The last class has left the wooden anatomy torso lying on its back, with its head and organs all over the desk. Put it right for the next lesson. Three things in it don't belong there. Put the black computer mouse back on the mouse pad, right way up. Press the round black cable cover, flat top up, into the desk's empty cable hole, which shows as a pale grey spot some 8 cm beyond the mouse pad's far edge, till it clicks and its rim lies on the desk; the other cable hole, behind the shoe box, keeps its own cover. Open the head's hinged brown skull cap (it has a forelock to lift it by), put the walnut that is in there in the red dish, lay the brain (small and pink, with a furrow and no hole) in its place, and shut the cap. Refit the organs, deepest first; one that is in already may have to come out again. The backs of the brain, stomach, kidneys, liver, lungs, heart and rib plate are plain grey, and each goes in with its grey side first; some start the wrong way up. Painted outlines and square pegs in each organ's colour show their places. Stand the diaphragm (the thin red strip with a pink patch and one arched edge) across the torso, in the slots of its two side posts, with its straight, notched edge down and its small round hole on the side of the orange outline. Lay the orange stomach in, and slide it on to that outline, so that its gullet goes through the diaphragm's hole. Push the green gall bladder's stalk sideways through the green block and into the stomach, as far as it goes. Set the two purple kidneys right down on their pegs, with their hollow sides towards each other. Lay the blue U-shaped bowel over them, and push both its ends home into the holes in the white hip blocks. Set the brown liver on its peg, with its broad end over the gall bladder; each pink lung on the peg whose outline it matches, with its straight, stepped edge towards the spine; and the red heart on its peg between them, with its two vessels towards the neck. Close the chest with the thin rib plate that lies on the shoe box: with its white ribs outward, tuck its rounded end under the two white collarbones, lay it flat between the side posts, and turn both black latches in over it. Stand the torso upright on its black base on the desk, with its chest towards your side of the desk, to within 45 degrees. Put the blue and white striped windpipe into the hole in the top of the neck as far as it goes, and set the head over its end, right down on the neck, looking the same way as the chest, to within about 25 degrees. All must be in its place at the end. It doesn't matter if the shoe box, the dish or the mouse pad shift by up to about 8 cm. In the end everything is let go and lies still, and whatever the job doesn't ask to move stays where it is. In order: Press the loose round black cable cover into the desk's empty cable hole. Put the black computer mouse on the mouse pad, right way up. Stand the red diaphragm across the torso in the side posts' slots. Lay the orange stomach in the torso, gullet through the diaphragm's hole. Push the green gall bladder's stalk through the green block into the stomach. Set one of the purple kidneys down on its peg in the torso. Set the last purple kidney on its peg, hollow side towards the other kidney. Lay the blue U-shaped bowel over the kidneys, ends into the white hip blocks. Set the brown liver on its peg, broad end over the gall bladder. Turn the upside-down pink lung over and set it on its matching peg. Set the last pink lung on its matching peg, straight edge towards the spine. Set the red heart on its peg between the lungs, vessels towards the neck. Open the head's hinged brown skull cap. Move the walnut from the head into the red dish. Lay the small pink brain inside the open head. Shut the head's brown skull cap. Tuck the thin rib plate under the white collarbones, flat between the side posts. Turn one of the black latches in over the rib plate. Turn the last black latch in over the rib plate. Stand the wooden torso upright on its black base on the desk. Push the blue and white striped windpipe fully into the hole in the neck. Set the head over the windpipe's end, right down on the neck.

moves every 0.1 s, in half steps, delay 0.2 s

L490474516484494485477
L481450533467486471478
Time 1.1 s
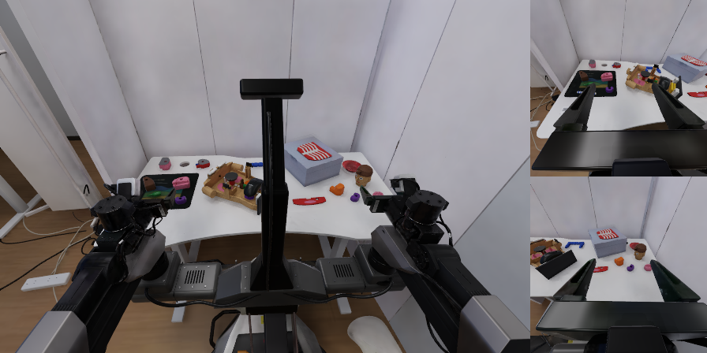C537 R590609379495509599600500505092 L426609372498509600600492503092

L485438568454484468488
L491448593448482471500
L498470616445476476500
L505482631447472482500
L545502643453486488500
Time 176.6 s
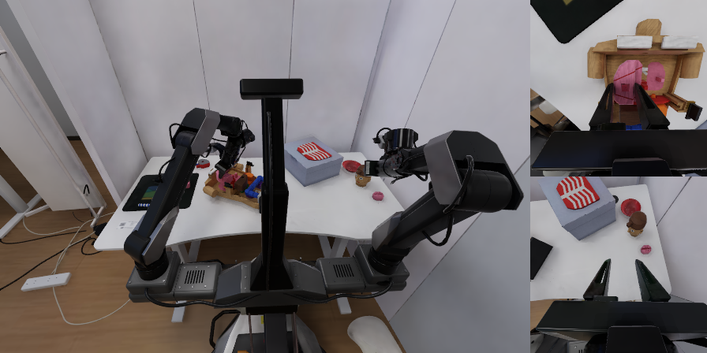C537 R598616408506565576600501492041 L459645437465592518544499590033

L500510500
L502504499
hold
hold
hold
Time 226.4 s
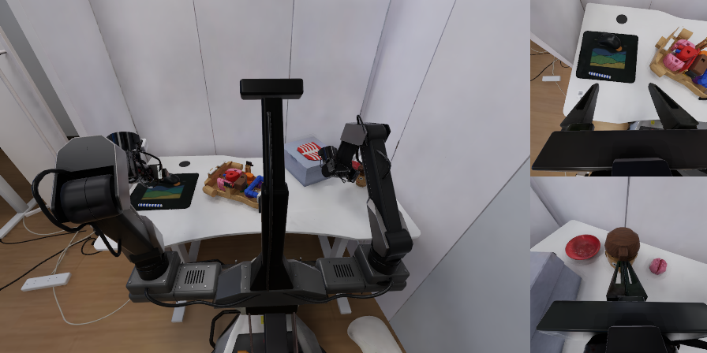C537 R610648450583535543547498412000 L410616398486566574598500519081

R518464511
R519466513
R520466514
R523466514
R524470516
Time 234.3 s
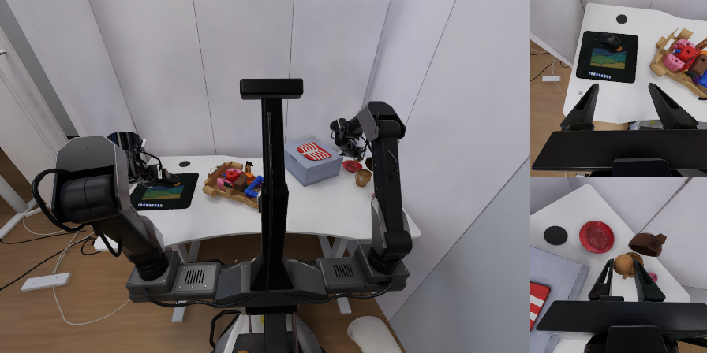C537 R610638464561569538571473435031 L410616398486566574598500519081

R520480565488472532490
R532472567503468543490
R542494570519472537490
R536526572526474530490
R528562550517484520490
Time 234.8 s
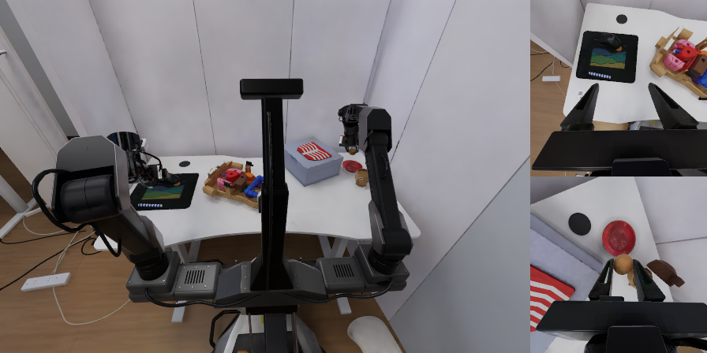C537 R609637479532586539591484462031 L410616398486566574598500519081

R525576531511494509490
R517566520505498503490
R514552509501498502490
R509532508503500500490
R510524505
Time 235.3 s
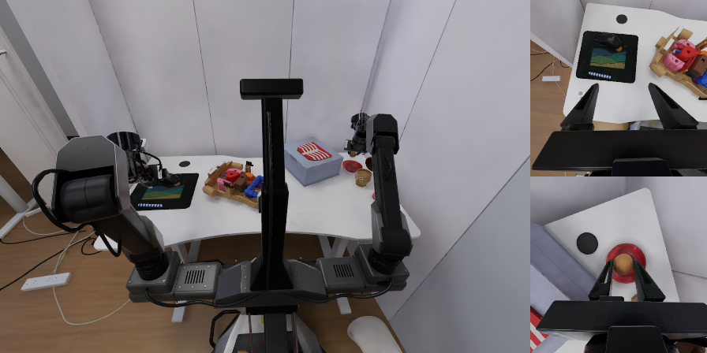C537 R615650490516584553596500472031 L410616398486566574598500519081

R507520505
R507520505503500500490
R506520500
R503518497
R500512500
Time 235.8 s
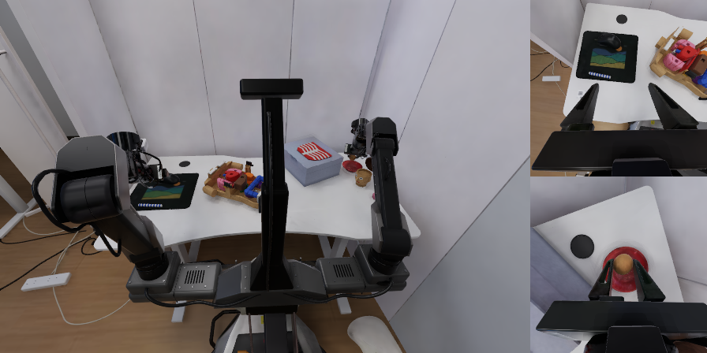C537 R617656491516582555596500472031 L410616398486566574598500519081

R500510500
R500506500
hold
hold
hold
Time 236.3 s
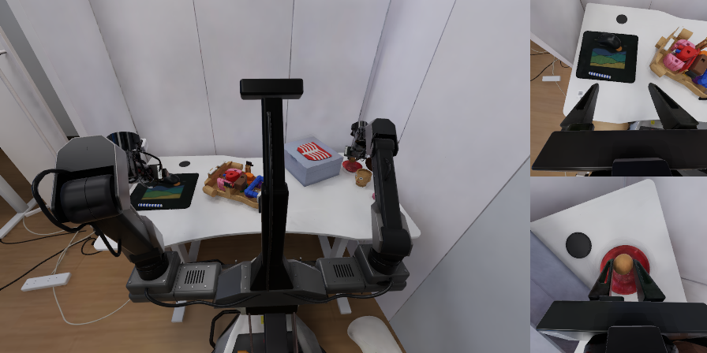C537 R617658491516582555596500471031 L410616398486566574598500519081

hold
R500510500
R500522500
R500528497
R500528497
R500520497
R500514500
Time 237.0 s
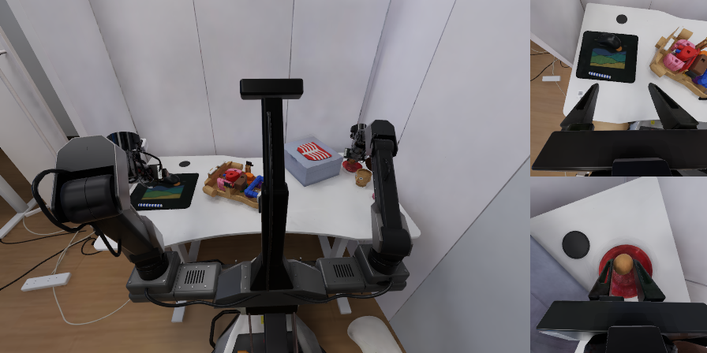C537 R617662491516582555596500472031 L410616398486566574598500519081

R502510499500502500490
R502510499
R502506499
hold
hold
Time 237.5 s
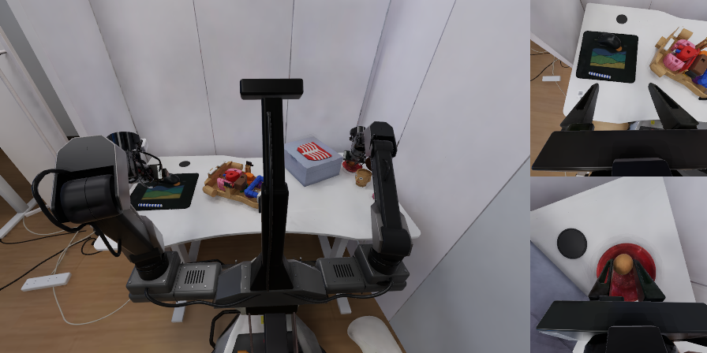C537 R617664491516582555596500472031 L410616398486566574598500519081

hold
hold
R500500500501502502514
R500500500501502502512
R499500498500500500508
hold
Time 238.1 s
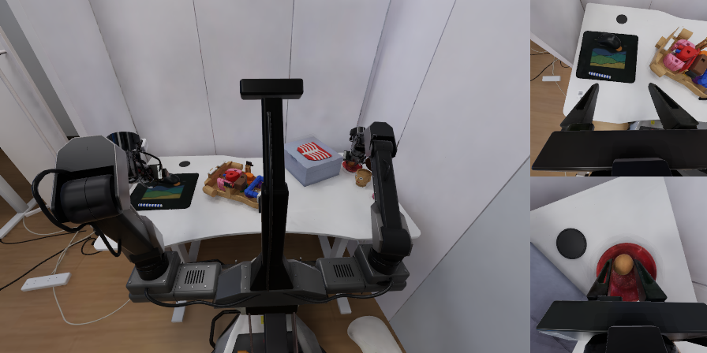C537 R617665491516582555596501471038 L410616398486566574598500519081

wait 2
R500474500
R500448500
R501424502
R503414503502502499500
R502404487498508494512
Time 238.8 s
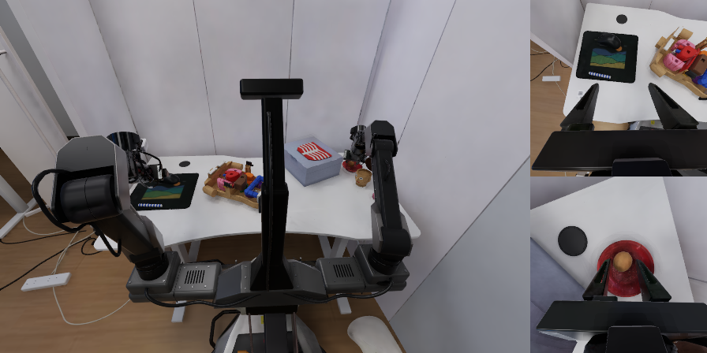C537 R617661490516583553596500471042 L410616398486566574598500519081

R503396476494512490512
R509398458493528482507
R517408446492542475500
R522434433492546475500
R526450435497548479500
